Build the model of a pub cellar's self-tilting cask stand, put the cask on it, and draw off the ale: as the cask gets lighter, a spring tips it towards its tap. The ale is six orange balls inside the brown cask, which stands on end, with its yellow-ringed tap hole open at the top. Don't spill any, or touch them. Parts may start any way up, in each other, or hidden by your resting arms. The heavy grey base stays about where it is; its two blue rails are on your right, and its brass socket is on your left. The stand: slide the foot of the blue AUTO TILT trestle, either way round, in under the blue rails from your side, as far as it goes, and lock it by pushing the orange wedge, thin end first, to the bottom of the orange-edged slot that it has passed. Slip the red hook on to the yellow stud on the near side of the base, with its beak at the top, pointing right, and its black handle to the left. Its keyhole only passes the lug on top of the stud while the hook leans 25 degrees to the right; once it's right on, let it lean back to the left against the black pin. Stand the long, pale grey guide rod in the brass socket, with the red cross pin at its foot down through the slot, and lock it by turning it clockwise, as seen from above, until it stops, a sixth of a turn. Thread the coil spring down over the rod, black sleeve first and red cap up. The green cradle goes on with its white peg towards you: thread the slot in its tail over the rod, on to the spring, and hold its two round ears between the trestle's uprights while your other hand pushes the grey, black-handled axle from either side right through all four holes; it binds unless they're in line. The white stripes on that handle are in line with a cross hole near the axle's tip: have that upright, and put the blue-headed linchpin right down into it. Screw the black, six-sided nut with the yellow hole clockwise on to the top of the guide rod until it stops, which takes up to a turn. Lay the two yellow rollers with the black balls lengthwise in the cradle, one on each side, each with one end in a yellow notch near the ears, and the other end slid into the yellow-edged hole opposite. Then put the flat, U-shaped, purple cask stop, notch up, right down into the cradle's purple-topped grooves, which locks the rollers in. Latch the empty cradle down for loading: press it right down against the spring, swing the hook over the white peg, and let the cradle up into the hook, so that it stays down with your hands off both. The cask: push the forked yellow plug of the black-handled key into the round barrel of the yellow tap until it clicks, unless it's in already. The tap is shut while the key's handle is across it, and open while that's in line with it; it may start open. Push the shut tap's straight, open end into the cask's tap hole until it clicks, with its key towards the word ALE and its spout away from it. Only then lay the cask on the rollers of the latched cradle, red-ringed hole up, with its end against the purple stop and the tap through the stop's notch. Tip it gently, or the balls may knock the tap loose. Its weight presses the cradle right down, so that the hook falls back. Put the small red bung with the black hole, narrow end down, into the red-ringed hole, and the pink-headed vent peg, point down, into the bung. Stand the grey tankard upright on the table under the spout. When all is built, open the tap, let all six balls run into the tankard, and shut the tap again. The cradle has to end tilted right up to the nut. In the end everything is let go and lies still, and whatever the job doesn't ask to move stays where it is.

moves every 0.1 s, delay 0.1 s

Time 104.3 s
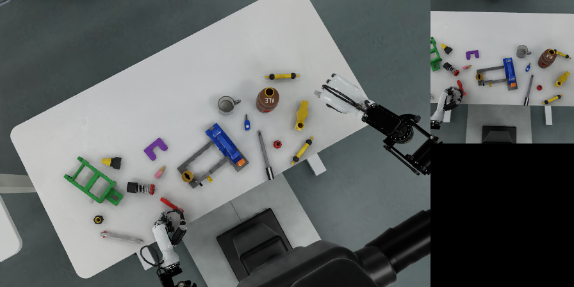C583 R584788321465593484425483564025e661735252 L474838234552499586415492551021e474790129

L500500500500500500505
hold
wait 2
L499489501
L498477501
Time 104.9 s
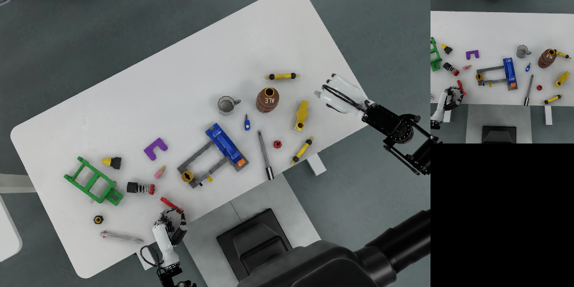C583 R584788321465593484425483564025e661735252 L474837234551499586414493551027e474789129

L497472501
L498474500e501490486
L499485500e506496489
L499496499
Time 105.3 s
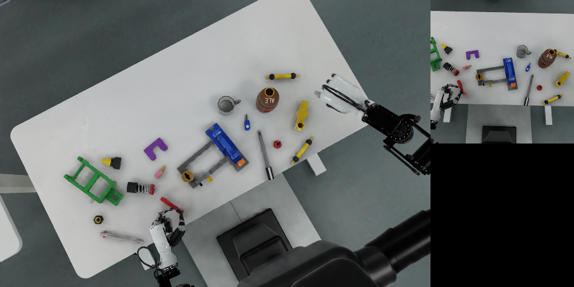C583 R584788321465593484425483564025e661735252 L473827235552499585415492552027e472785125

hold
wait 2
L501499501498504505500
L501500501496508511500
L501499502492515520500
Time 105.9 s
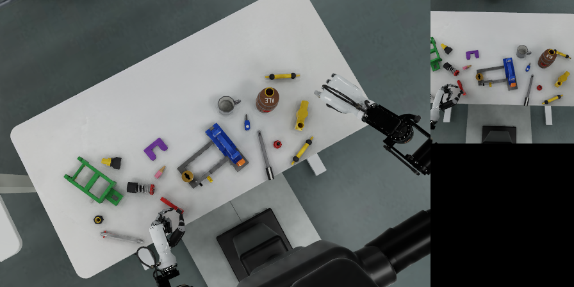C583 R584788321465593484425483564025e661735252 L473827235555503584417489555027e470783125

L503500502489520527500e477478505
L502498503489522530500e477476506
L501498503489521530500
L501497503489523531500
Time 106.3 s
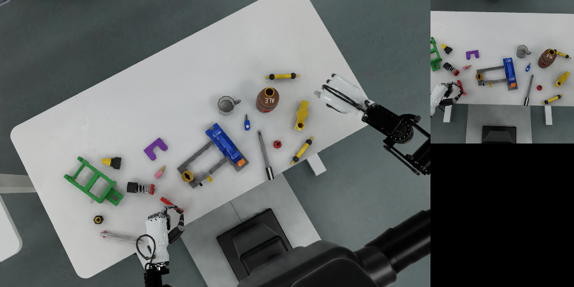C583 R584788321465593484425483564025e661735252 L475828236568539562444473578027e461775128

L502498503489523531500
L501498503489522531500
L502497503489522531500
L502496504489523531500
